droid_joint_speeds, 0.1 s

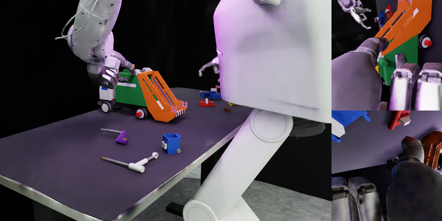R joints 123 -75 -77 86 -66 -29 27, 401 -401 101, 18 53 -83, -98 17 -10, 91, tips -52 -43 201, -53 -150 200, -18 -75 99, 1 -78 91, 19 -87 80. L joints 120 -50 -57 89 -21 22 7, 433 157 183, -39 -81 -44, 74 1 -67, 26, tips -43 78 196, -41 112 196, -17 75 101, 3 76 93, 21 82 84. Camera -227 922 338, 54 -80 -26, -83 -56 0

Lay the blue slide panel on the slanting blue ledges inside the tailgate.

[-0.23, -0.01, 0.09, -0.16, 0.31, 0.01, 0.13, 0.00, 0.000, 0.000, 0.000, 0.000, 0.000, 0.000, 0.000, 0.000, 0.000, 0.000, 0.000, 0.000, 0.000, 0.000, 0.000, 0.00, 0.00, 0.00, 0.00, 0.00, 0.00, 0.00, 0.70, 0.000, 0.000, 0.000, 0.000, 0.000, 0.000, 0.000, 0.000, 0.000, 0.000, 0.000, 0.000, 0.000, 0.000, 0.000]
